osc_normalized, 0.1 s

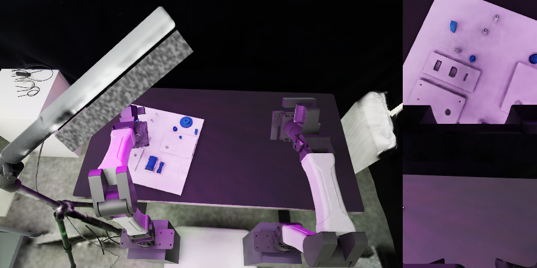R 343 -243 239, 75 2 -66, 2 -100 0, 73. L 350 304 90, 42 7 -90, 16 -99 0, 31. Camera -105 27 998, 50 3 -87, 3 -100 -2

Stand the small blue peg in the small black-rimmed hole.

[0.000, 0.000, 0.000, 0.000, 0.000, 0.000, -0.98, 0.040, -0.081, -0.002, -0.001, 0.001, -0.061, 0.15]
